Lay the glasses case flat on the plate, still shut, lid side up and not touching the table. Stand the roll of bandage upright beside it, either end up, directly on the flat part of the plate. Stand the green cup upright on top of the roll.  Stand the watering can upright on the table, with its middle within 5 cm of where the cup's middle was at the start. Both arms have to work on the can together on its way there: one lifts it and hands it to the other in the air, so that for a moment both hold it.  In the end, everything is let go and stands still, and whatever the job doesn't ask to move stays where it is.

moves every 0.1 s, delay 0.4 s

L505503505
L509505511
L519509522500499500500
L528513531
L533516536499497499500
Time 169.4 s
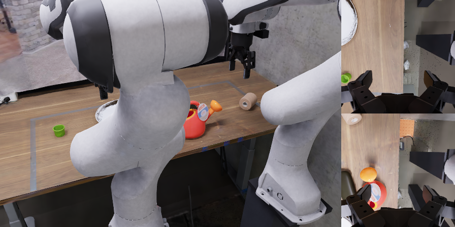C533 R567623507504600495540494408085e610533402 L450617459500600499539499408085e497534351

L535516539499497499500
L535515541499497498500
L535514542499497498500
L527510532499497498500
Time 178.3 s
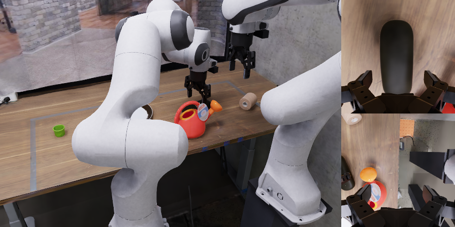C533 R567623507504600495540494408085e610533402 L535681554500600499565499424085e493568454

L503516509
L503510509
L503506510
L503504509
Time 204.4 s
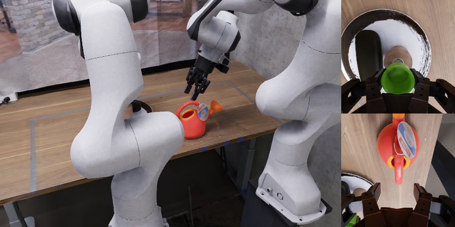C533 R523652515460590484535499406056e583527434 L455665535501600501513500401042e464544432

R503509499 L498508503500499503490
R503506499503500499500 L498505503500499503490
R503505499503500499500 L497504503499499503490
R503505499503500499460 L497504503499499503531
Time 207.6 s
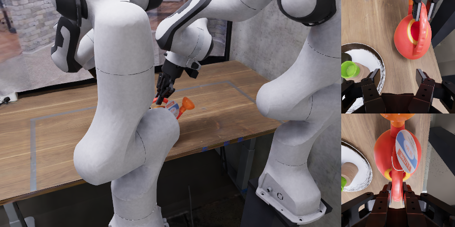C533 R491644495461591491528502404016e579528423 L459642499550586511523499403059e476528400

R479496495498502500490 L507490480504500493500
R481496496498502500490 L507490482505500494500
R482496496498502500490 L507490483505500494500
R482496496498502500490 L507491483504500494500
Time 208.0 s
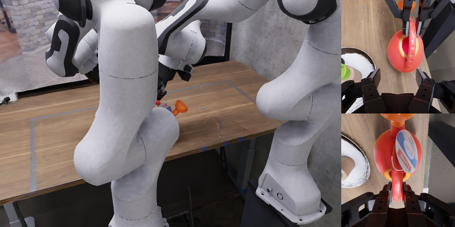C533 R484645492459591491526502404016e579528425 L460640492556582511524497403059e477527397

R482496495498502500490 L507491483504500494500
R484496497 L507491486504500495500
R487495498 L506492489504500496500
R489495500 L506493492504500497500
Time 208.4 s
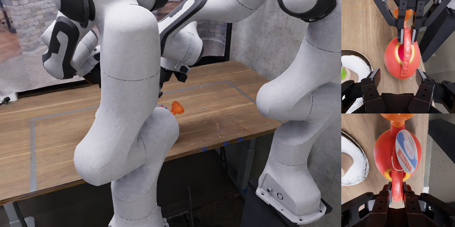C533 R481645490459591491525502403016e578528427 L461639489559579512524497403059e478527395

R491495500 L506493493504500498500
R491496500 L506493493504500498500
R491496500 L506493493504500498500
R492496500 L505494493503500498500
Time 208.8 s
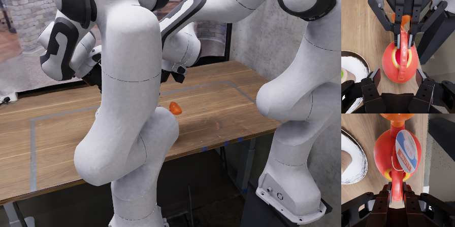C533 R480645489459591491525502403016e578528428 L461639488561578512524497403059e479526394

R494497500 L503496495
R497499500 L502498497
hold
L501501502
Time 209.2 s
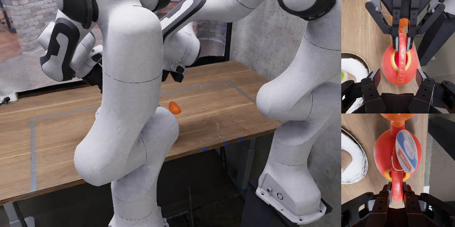C533 R478644489459591491524501403016e578528429 L462638487562577514524498403059e480526393

R502500501 L500501502
R502500501 L500501502
R502500500 L499501502
L499501502
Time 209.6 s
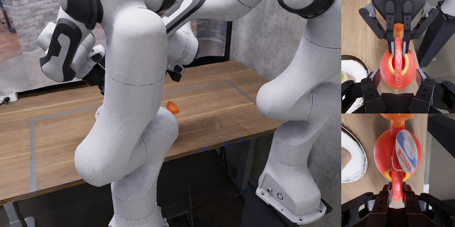C533 R477644489459591490524500403016e578528431 L462637485562577515524500403059e482526391

L499501502
L499501502
R502500500 L499501502
R502500500 L499501502
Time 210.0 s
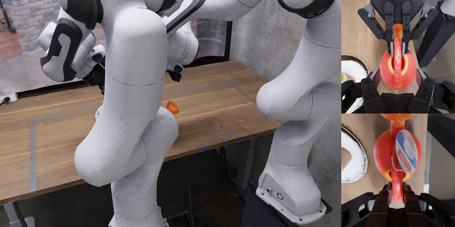C533 R477644489459591490524500403016e578528431 L463637485562577515524500403059e482526391

R502500500 L499501502
L499501502
L499501502
L499500502
L499500502
L499500502
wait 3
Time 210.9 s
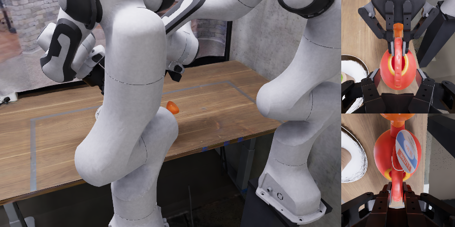C533 R477644489459591490524500403016e578528431 L463637486563576515524500403059e481526392

hold
hold
hold
hold
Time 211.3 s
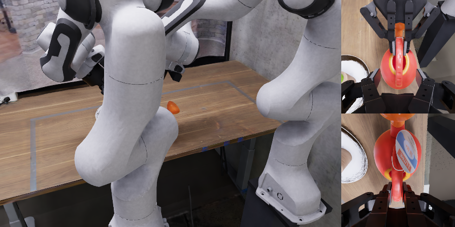C533 R477644489459591490524500403016e578528430 L462637486563576515524500403059e481526392

L502506500
L503513501500499501500
L506521502
L509526501
L511526501501499501500
L510523500
L509519499
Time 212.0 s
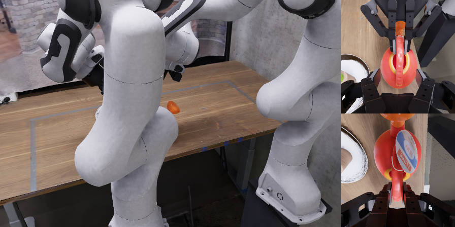C533 R477644489459591491524501403016e578528430 L462639487562577515525500403059e480526393

L508515498
L508513498
L508512498
L507510498
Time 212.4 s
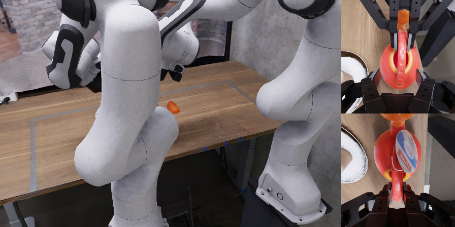C533 R477644489459591491524501403016e578528430 L464646487562577516527499404059e478527396

L507510498
L506509498
L506508498
L505506498
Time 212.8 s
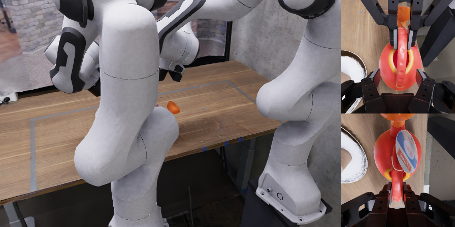C533 R477644489459591490524500403016e578528430 L465648487562577516527499404059e477527397

L505504498
L504503498
L504503498502502501460
L504503497501502500460
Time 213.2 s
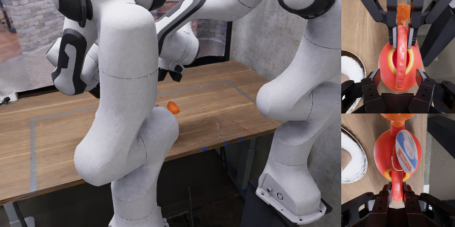C533 R477644489459591490524500403016e578528430 L466650487562577516527499404059e477527398

L503501498501501500460
L501500498500500500460
L499499499500500500462
L498498499500500500471
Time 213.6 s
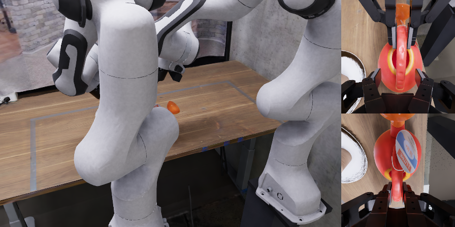C533 R477644489459591490524500403016e578528430 L466651487562577516525500403048e477527398

L498498499500500500480
L498498500500500500485
L498498500500500500485
L498498500500500500485
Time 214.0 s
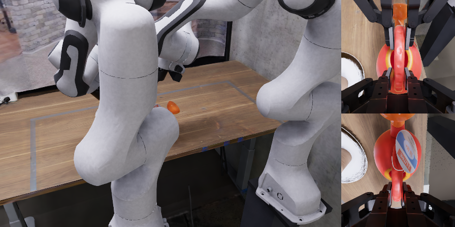C533 R477644489459591490524500403016e578528430 L467651487562577516525500403018e477527398

L498498500
L498498500
L498498500
L498498500
L498499500
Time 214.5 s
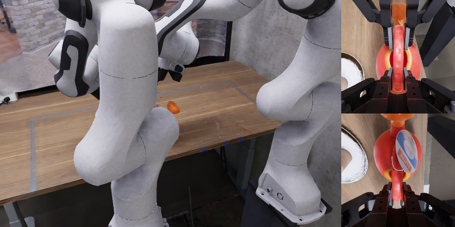C533 R477643489459591490524500403016e579528430 L467651487562577516525500403015e477527398

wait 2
R501501499499500500540
R501501499499500500540
R501501500500500500538
R500500501500500500530
R503495502500500500522 L504501499
R505489503500500500514 L504501499
R510475504501500500505 L504501499
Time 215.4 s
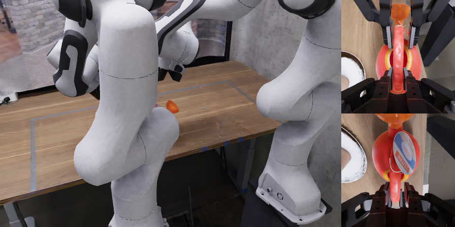C533 R477644489459591489524500403033e579528430 L466650487561577517526501403015e477527397

R514461506 L504501499
R512460505 L503501500
R512454505503501500500 L495501501
R513452504 L487501502
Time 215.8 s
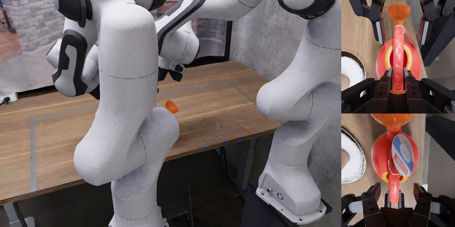C533 R478643489459591488525498403055e579528428 L466650487562577516525500403015e477527397

R511461503 L485501502
R510470504 L472500505500498500490
R509480504 L461500507500497499490
R508486503 L454501508500497498490
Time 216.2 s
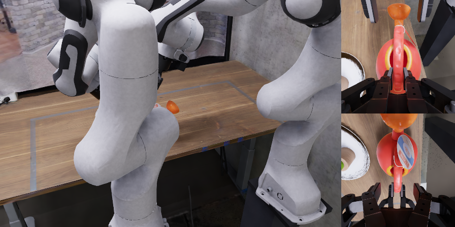C533 R482632491459590488525499403055e581529419 L466650487561577515524500403015e477527398

R506491502 L449501509500497498490
R504494502 L447502510500497498490
R502496501 L447502511500497498490
R502496500 L461502510
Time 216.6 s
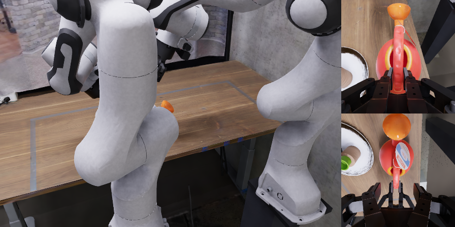C533 R484624492459590489525500403055e582530412 L458650487560578517526501403015e474527399

R502496500 L461502510
R502496501 L459502510500499498490
R502497501 L453501510
R502498501 L462501508
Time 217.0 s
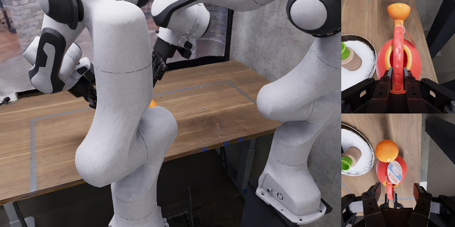C533 R485624492458590489525500403055e582530412 L444649489560578519529500404015e468529402

L459502508500498498490
L457503509
L452503510
L461503509
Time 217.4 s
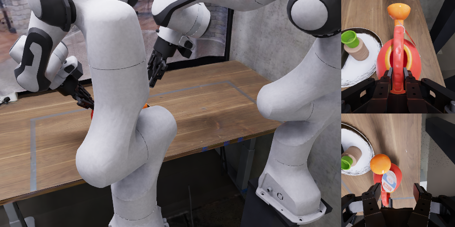C533 R485623493458590490525500403055e583530411 L435649490560578519530500405015e463531405

L459504509500498498490
L457504510
L452504510500498498490
L461504509
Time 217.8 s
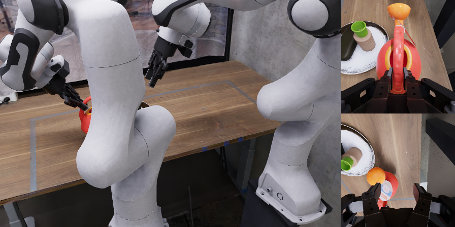C533 R485623493459591490524500403055e583530411 L422648492560578520532500405015e456534408

L458505509
L457507510499498498490
L451507511
L461507509
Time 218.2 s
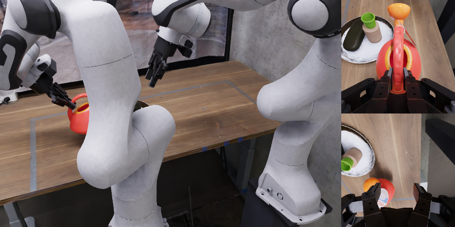C533 R485623493459591490524500403055e583530411 L412648493560577521533500406015e450537410

L458509510499498498490
L456510510499497498490
L451511511499497498490
L460509510499497499490
